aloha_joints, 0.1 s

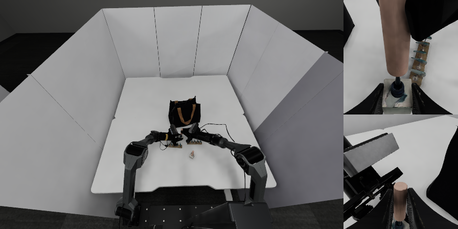R joints 23 118 -68 -59 -39 38, 445 5 164, 50 80 -33, 85 -53 0, 13. L joints -15 131 -82 94 -45 -55, 449 20 72, 25 -81 -53, -96 -29 0, 27. Camera -56 78 963, 63 0 -78, -1 -100 -2
[-0.259, 2.279, -1.425, 1.641, -0.782, -0.957, 0.27, 0.397, 2.065, -1.195, -1.037, -0.684, 0.665, 0.13]

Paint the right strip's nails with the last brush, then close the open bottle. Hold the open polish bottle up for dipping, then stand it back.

[-0.259, 2.279, -1.425, 1.641, -0.782, -0.957, 0.00, 0.395, 2.107, -1.190, -1.001, -0.717, 0.615, 0.00]
